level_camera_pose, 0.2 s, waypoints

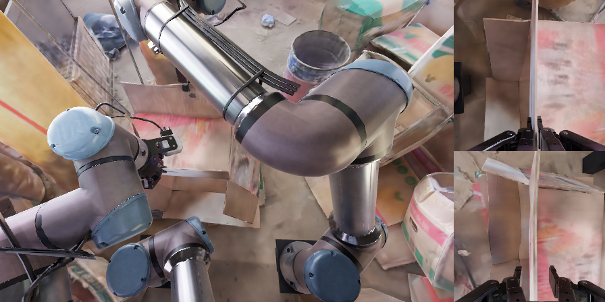R -146 486 481, -9 95 -31, -6 -31 -95, 40. L -201 521 185, 2 98 17, 7 -18 98, 5. Camera 945, -1 91 42, 100 1 0
R463621370491595469494469405040 L450630296502598517507482598005

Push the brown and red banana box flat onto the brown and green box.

R469618370489595472493471405040 L446634296502598517507483598000
